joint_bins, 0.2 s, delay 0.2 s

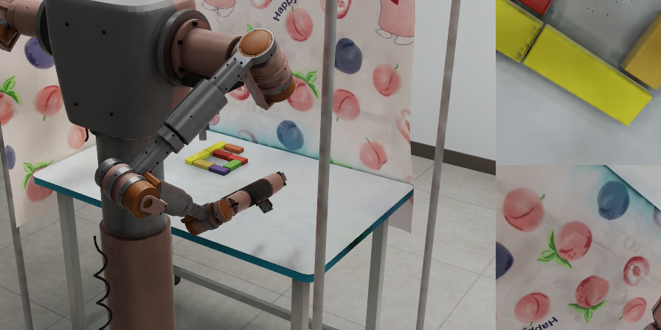R joints 37 -105 -89 -107 129 29 -2, 235 -241 159, 95 21 -22, -30 78 -55, 78. L joints -133 -83 147 -76 -39 94 6, 548 207 97, 1 -4 -100, -85 -53 1, 78. Camera -1244 -1203 1015, 75 52 -41, 57 -82 0

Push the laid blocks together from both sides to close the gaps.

150 129 122 139 96 136 147 255 128 128 128 128 128 128 128 255
